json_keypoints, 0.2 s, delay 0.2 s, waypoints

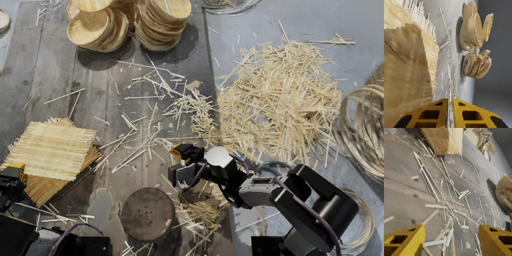R 245 28 178, 37 87 -32, 70 -3 72, 47. L 217 476 183, 95 -13 -29, 28 -9 95, 2. Camera -29 -39 984, 43 1 -90, 1 -100 -1
{"right": {"points": [200.9, -76.6, 216.2, 221.9, 29.1, 153.7, 268.4, 27.0, 201.5]}, "left": {"points": [103.4, 490.7, 218.6, 220.3, 474.7, 194.1, 214.0, 476.7, 172.9]}}

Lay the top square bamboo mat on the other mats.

{"right": {"points": [163.1, -112.2, 185.1, 157.6, -2.6, 123.0, 183.9, 11.8, 194.7]}, "left": {"points": [81.7, 490.8, 212.5, 198.6, 492.0, 183.7, 192.2, 492.2, 164.8]}}
